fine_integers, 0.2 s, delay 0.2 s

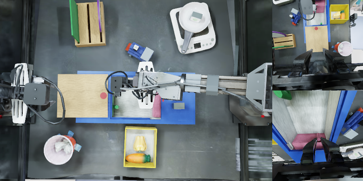R 41 -56 76, 0 -10 -100, 100 -1 0, 13. L 8 240 225, 0 -48 -88, -100 2 -1, 35. Camera -17 -1 848, 6 -1 -100, 0 -100 1
4052,-5602,7585,21806,21640,-1096,1304,770,24010,22487,19221,-19592,5042,3472

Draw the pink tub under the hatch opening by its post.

3941,922,7510,22394,22147,101,0,675,23636,21748,19392,-19763,4731,3394
